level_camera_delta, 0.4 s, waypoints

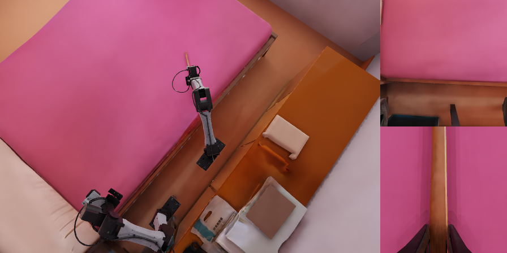R 12 1521 656, -9 89 45, 98 0 21, 17. L -399 1050 -153, -41 87 28, 61 3 79, 98. Camera 1728, 0 98 19, 100 0 0

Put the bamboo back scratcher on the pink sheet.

R500507498498500499483
